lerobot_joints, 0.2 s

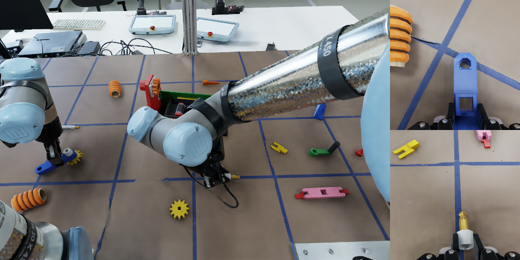R joints 132 -66 113 -109 -119 139, 306 -92 25, 0 -63 -78, -100 0 0, 20. L joints -71 -95 -136 -40 102 -97, 377 420 34, -10 18 -98, 90 45 -1, 28. Camera -16 -11 612, 65 0 -76, -2 -100 -2
{"right_j1.pos": 131.9, "right_j2.pos": -65.8, "right_j3.pos": 113.1, "right_j4.pos": -108.8, "right_j5.pos": -118.7, "right_j6.pos": 139.3, "right_grip.pos": 23, "left_j1.pos": -71.1, "left_j2.pos": -95.2, "left_j3.pos": -136.2, "left_j4.pos": -40.3, "left_j5.pos": 101.7, "left_j6.pos": -97.1, "left_grip.pos": 32}

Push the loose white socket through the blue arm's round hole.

{"right_j1.pos": 131.8, "right_j2.pos": -72.2, "right_j3.pos": 113.9, "right_j4.pos": -108.0, "right_j5.pos": -115.8, "right_j6.pos": 140.4, "right_grip.pos": 0, "left_j1.pos": -72.2, "left_j2.pos": -90.0, "left_j3.pos": -134.6, "left_j4.pos": -47.7, "left_j5.pos": 100.8, "left_j6.pos": -104.1, "left_grip.pos": 0}
